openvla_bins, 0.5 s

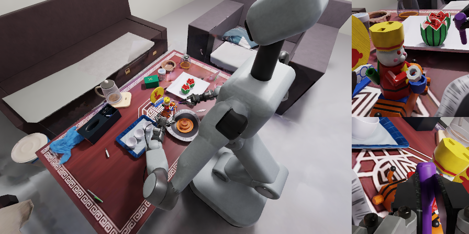R 33 -106 1132, -96 20 19, -19 -98 8, 15. L -59 -29 1084, 23 -70 68, 97 21 -11, 96. Camera 1035, 0 -56 -83

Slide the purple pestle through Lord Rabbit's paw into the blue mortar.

87 139 109 127 112 144 0 130 141 138 136 127 121 245
